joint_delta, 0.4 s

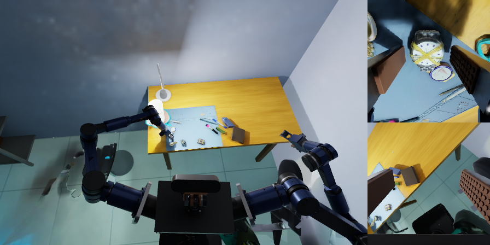R joints 50 -55 -152 -82 -102 -107, 318 -513 339, 54 0 -84, -56 -74 -36, 75. L joints 9 57 -77 93 -54 -7, 497 164 26, 20 -16 -97, 78 62 6, 54. Camera -151 23 1332, 50 3 -87, 2 -100 -2

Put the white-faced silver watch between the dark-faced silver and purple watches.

L503502502504502494494
